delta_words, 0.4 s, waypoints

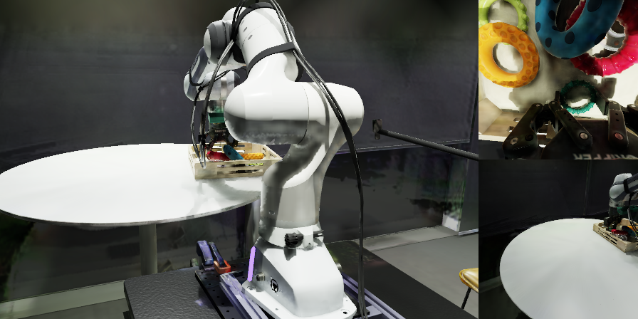R -72 349 1484, 0 100 0, -96 0 -29, 63. Camera 359, 0 23 97, 100 0 0

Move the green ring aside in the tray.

R right 1 away 1 tipaway 0 close 35
